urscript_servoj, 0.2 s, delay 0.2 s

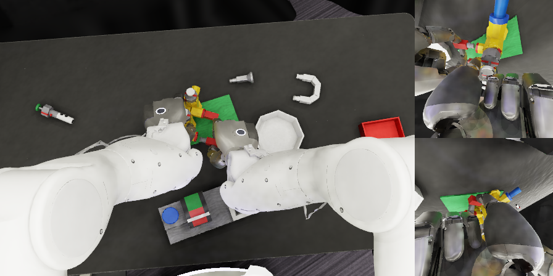R joints 107 -1 -67 95 -24 -50 -32, 459 -29 47, 11 26 -96, -92 39 0, 13, tips -45 -88 195, -44 -107 194, -28 -76 99, -8 -78 92, 10 -84 81. L joints 107 4 -64 82 -15 -34 -33, 516 33 71, 10 -16 -98, 91 42 2, 29, tips -44 81 199, -43 122 200, -19 77 101, 2 79 94, 19 86 84. Camera 241 7 956, 25 -2 -97, -10 -100 0
servoj([1.8656, -0.0141, -1.1616, 1.6556, -0.4125, -0.8716, -0.5546]) # right
rq_move(221) # right
set_thumb([-0.045, -0.088, 0.195]) # right
set_index([-0.044, -0.107, 0.194]) # right
set_middle([-0.028, -0.076, 0.099]) # right
set_ring([-0.008, -0.078, 0.092]) # right
set_little([0.010, -0.084, 0.081]) # right
servoj([1.8654, 0.0715, -1.1171, 1.4285, -0.2703, -0.5867, -0.5826]) # left
rq_move(178) # left
set_thumb([-0.044, 0.081, 0.199]) # left
set_index([-0.043, 0.122, 0.200]) # left
set_middle([-0.019, 0.077, 0.101]) # left
set_ring([0.002, 0.079, 0.094]) # left
set_little([0.019, 0.086, 0.084]) # left

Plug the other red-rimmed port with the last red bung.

servoj([1.8641, -0.0004, -1.1490, 1.6386, -0.3991, -0.8639, -0.5730]) # right
rq_move(255) # right
rq_move(255) # left
set_index([-0.043, 0.121, 0.200]) # left
